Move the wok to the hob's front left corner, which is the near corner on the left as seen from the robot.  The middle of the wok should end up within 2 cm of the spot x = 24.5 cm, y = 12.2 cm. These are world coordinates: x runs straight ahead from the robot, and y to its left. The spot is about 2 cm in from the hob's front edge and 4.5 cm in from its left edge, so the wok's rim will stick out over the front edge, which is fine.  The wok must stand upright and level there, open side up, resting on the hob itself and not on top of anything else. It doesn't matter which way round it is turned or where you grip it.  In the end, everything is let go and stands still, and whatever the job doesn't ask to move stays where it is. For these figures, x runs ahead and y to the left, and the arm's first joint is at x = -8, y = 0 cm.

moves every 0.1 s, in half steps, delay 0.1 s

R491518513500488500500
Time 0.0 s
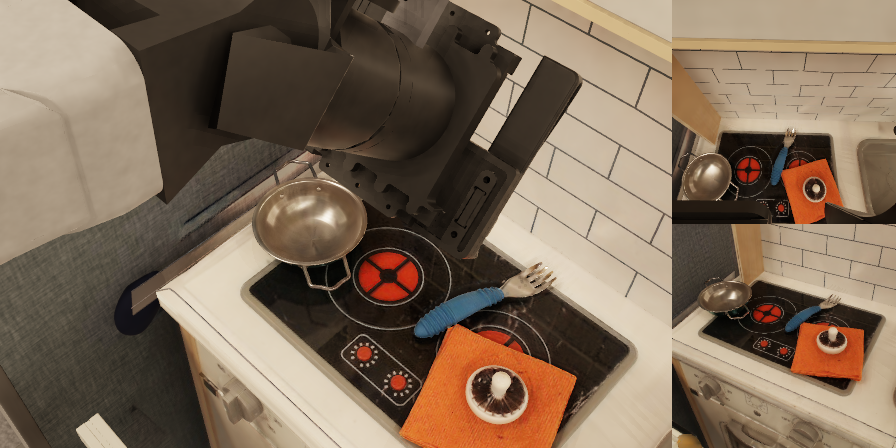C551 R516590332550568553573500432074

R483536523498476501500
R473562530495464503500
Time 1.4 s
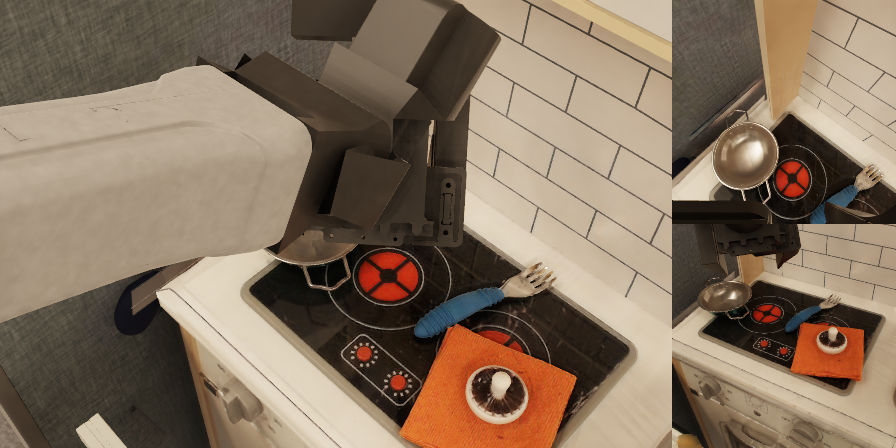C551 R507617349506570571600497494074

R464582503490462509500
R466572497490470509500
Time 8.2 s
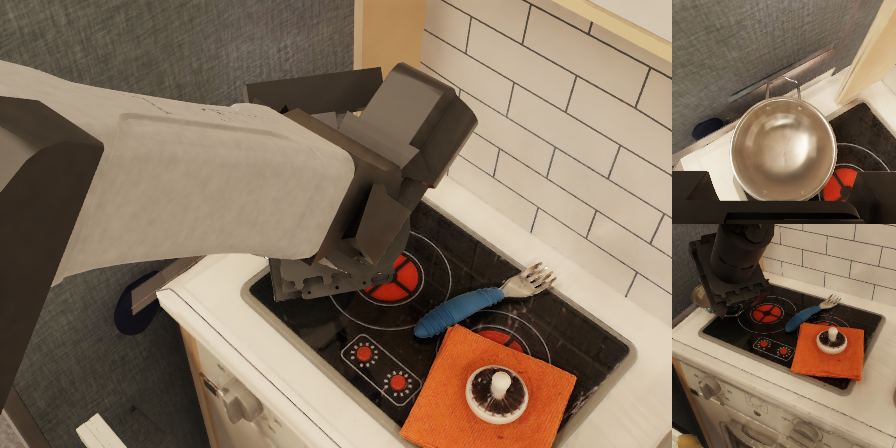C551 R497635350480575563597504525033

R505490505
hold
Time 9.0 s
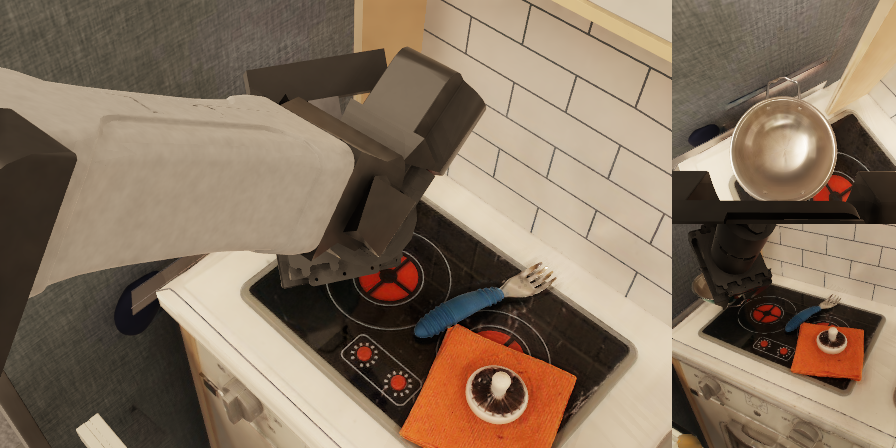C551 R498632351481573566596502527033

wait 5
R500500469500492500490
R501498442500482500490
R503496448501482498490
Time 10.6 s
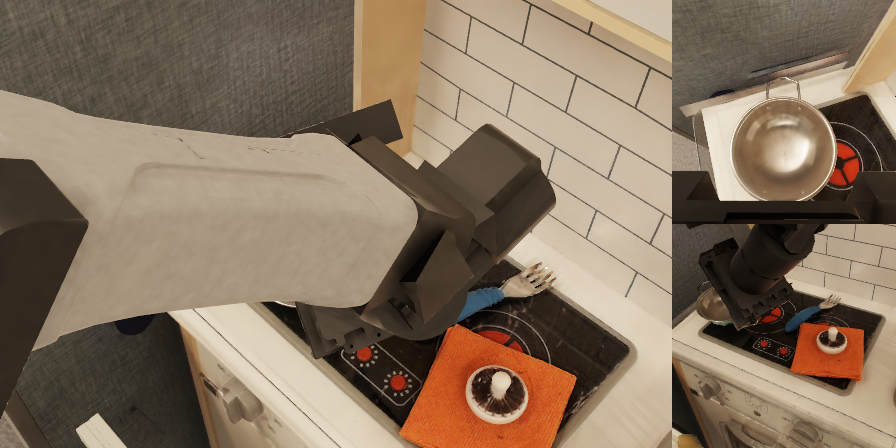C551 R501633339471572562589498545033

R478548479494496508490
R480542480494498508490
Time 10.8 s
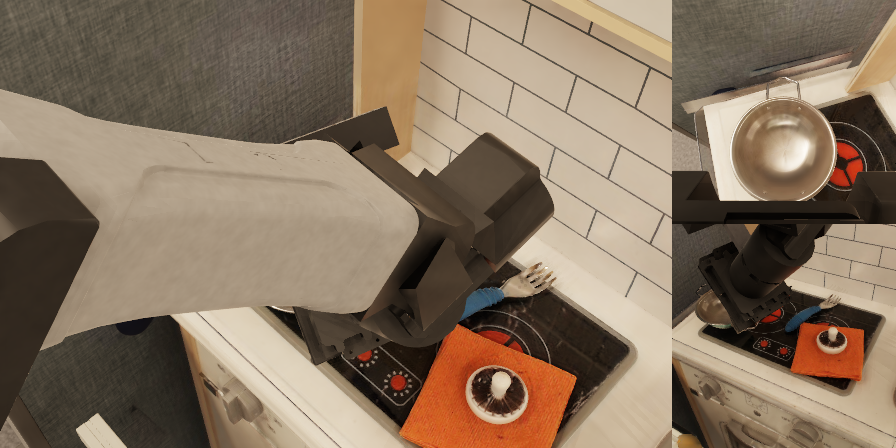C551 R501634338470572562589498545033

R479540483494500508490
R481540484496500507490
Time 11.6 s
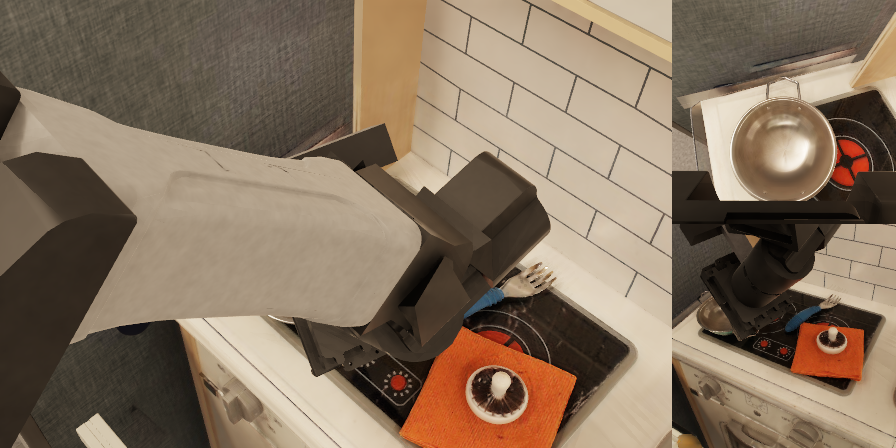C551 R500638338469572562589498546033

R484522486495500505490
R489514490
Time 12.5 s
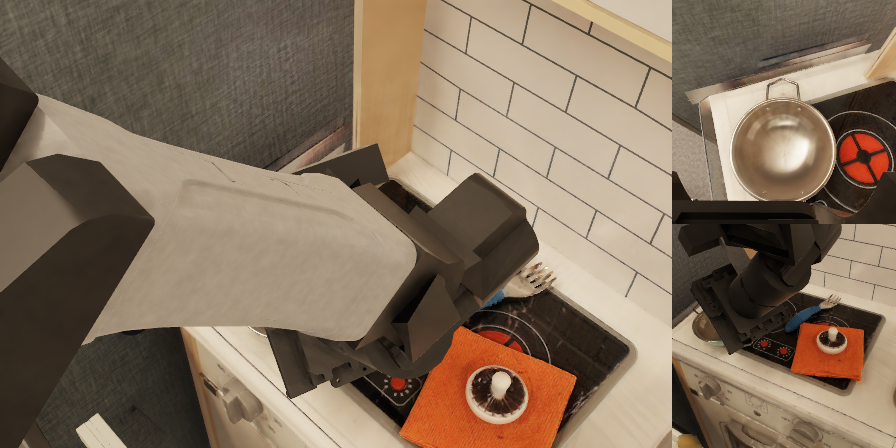C551 R498640336467573560589502546056

hold
hold
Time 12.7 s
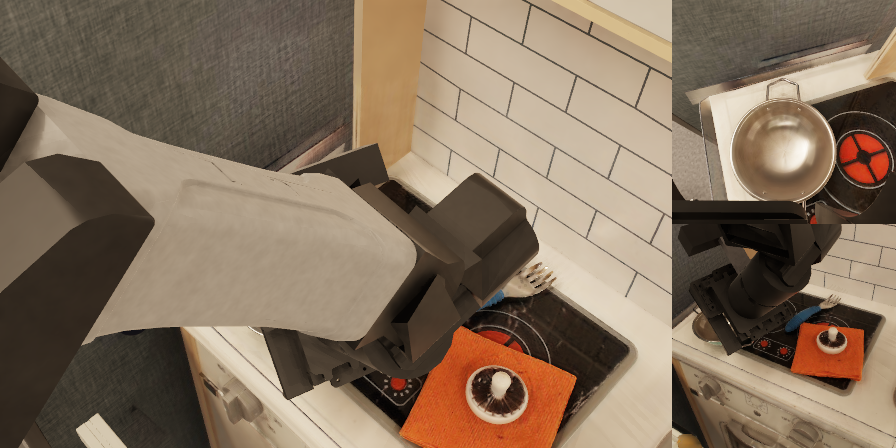C551 R498640336467573561589502546057

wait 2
R507494496
R512488491
R517476487
R525462491
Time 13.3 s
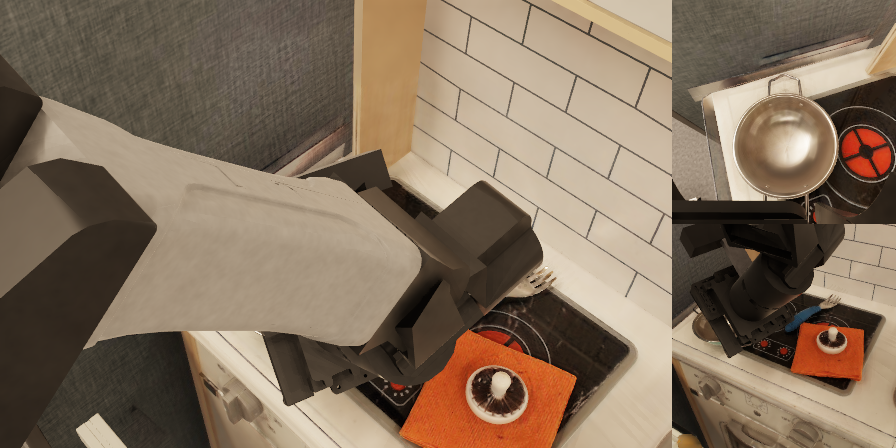C551 R498641333466573559589505545057

R532438498507498494500
R539418500508498490500
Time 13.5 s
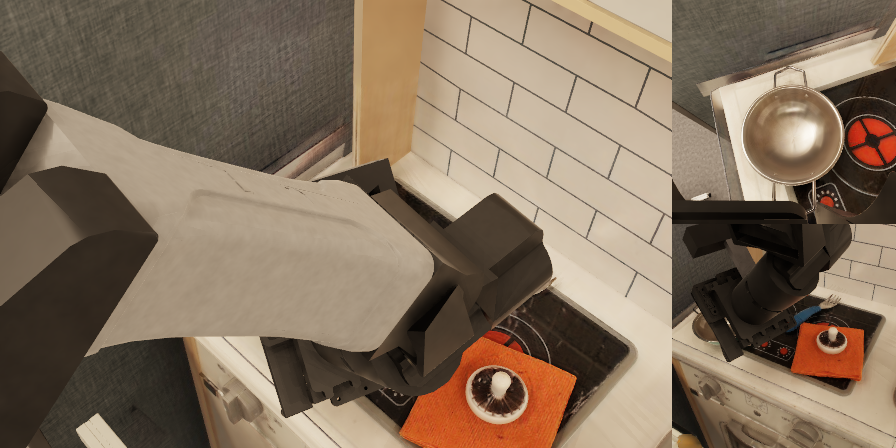C551 R498639331465574558589508545057

R537404500510498489500
R537394500512496484500
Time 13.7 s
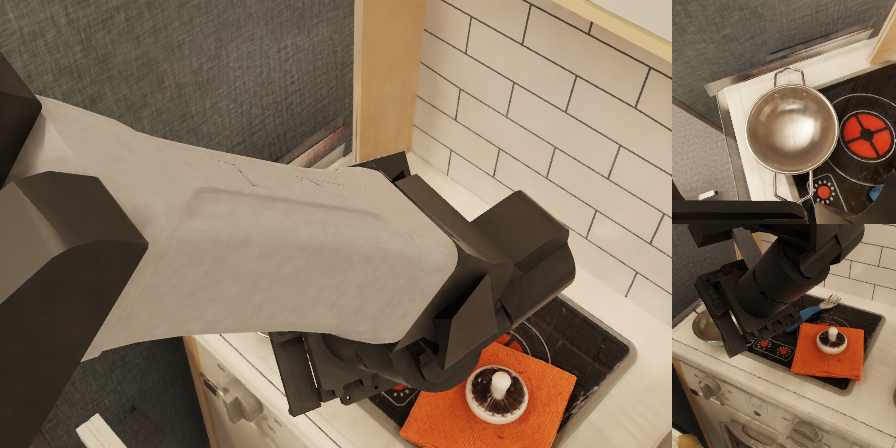C551 R499634329463574556589511544057

R533414508514496484500
R526440514514496484500
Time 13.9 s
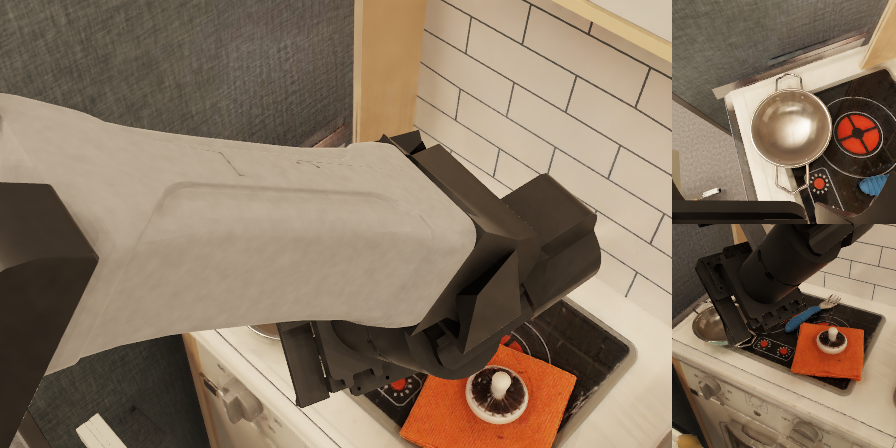C551 R502628328464573558589508545057

R516462514509498487500
R511468511506498492500
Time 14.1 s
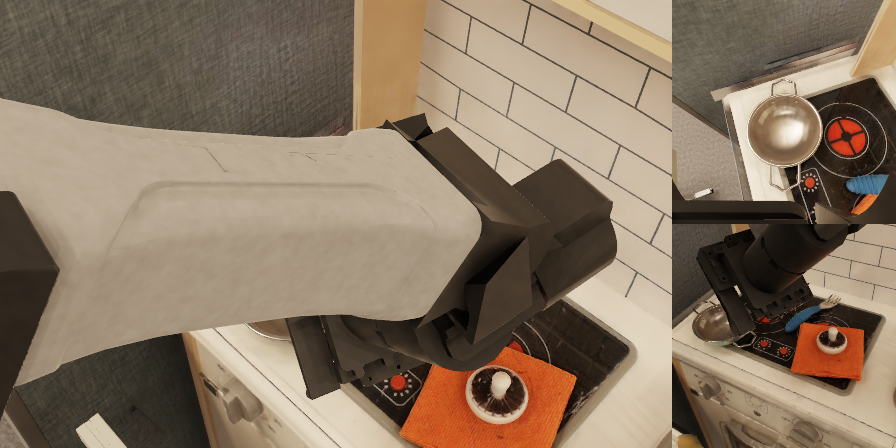C551 R502627329465573558589507545057

R511468510506500492500
R511468511506500492500
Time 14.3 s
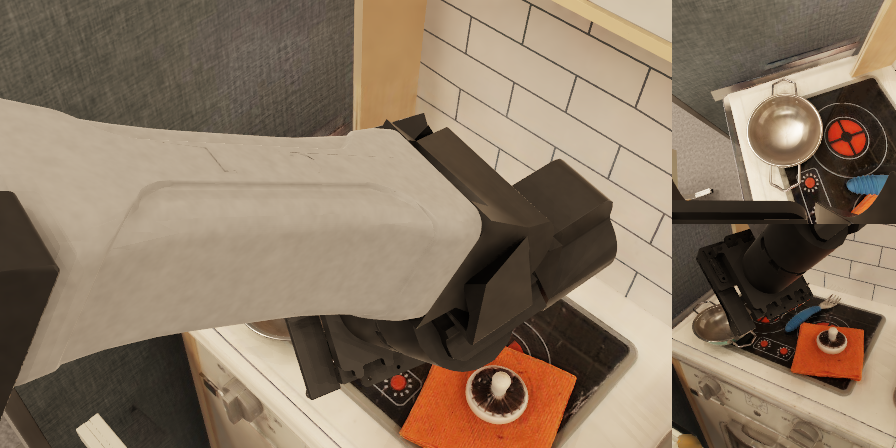C551 R502627329465573558589507545057

R511474511506500492500
R508480508505500495500
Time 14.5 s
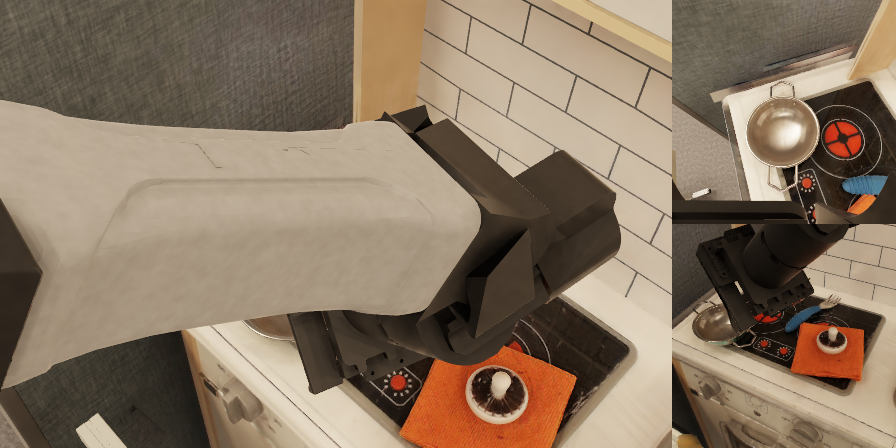C551 R504625329467573560589503546057

R501490504
hold
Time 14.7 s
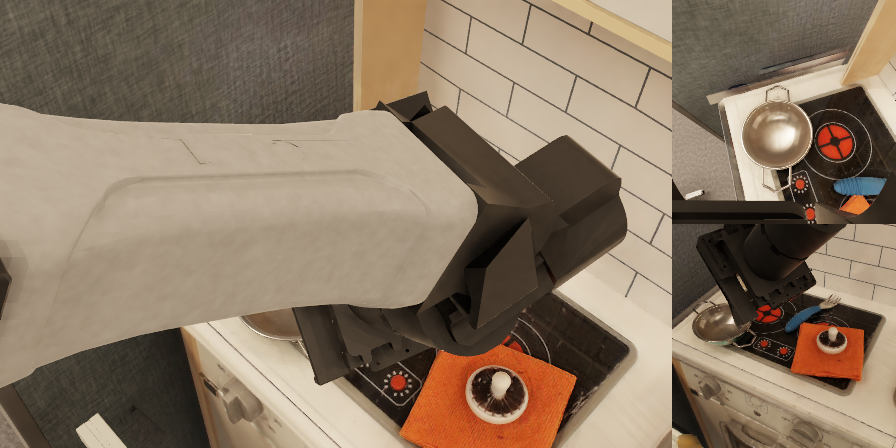C551 R504624330467573561589502546057

hold
hold
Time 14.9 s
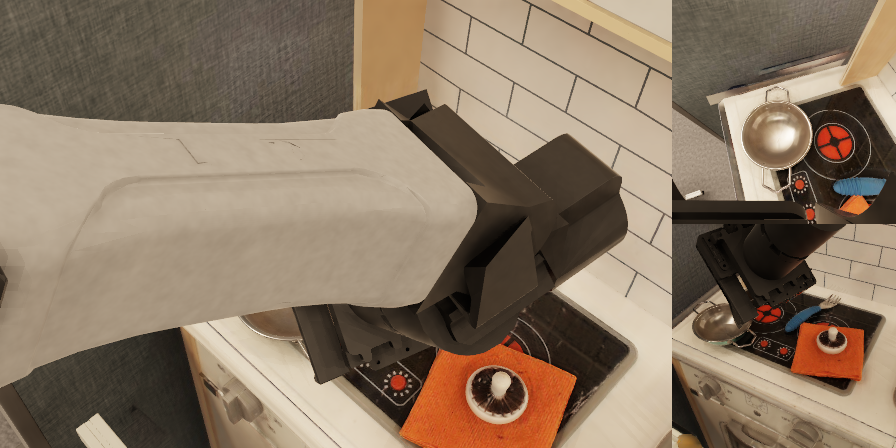C551 R504624330467573560589502546057

hold
hold
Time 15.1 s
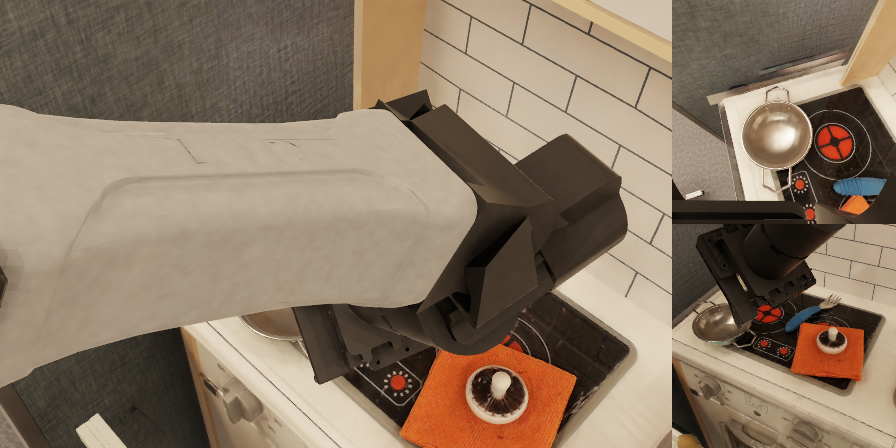C551 R504624330467573560589502546057

hold
hold
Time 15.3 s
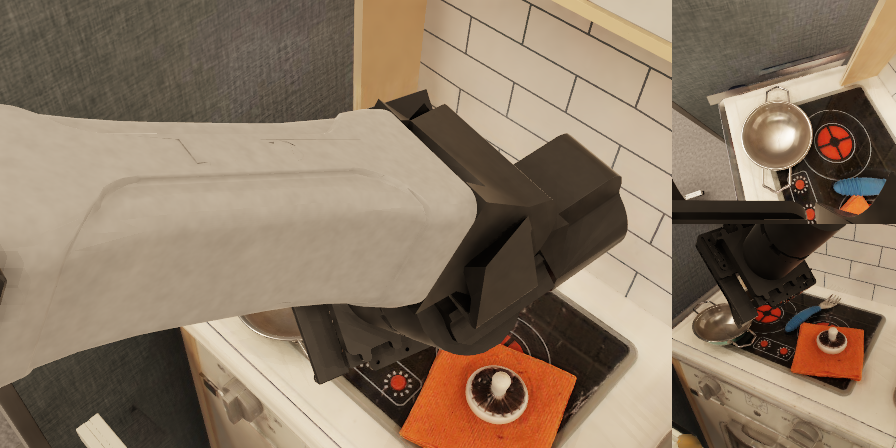C551 R504624330467573560589502546057

hold
hold
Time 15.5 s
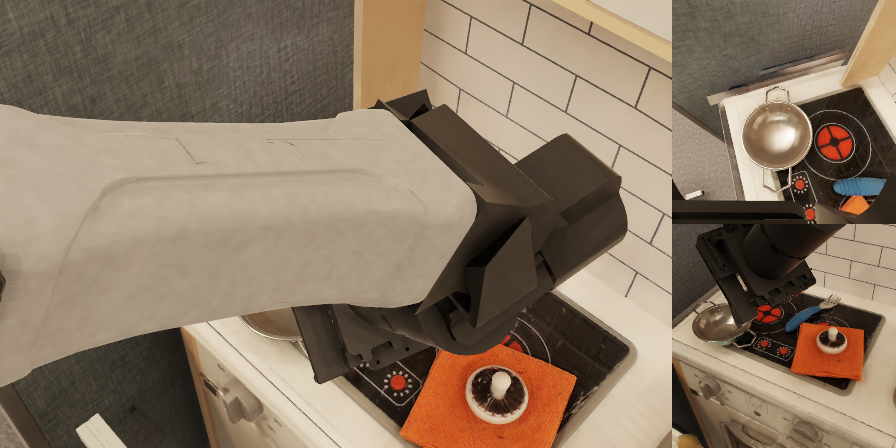C551 R504623330467573561589502546057

hold
hold
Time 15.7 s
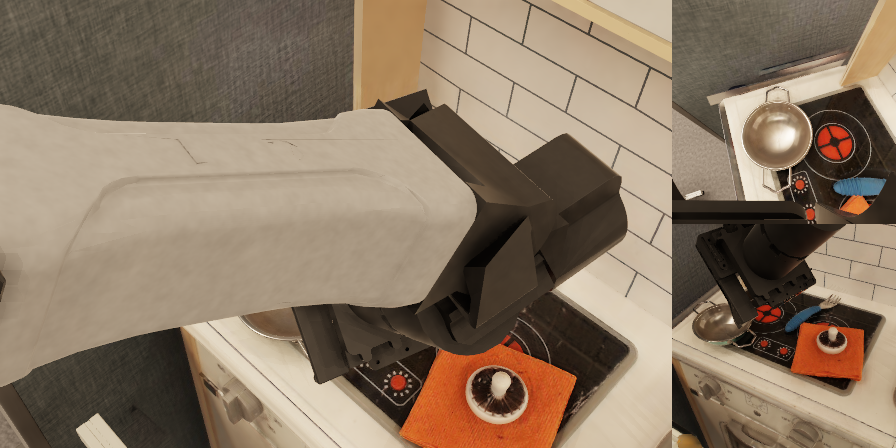C551 R504623330467573561589502546057

hold
hold
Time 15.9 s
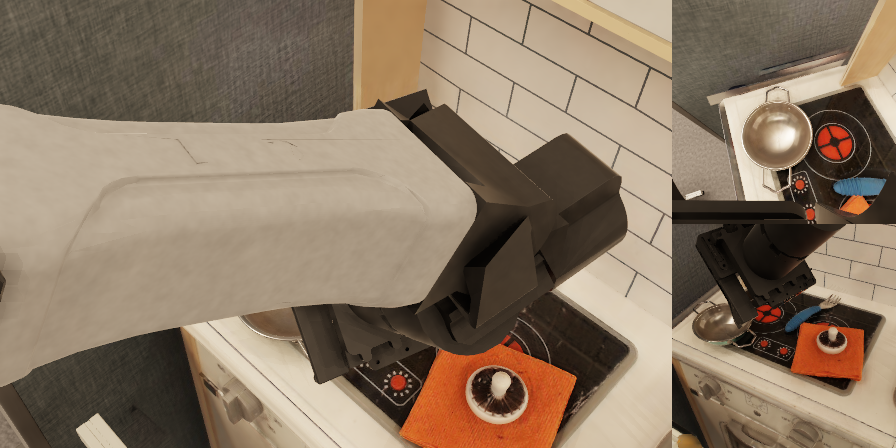C551 R504623330467573561589502546057

done
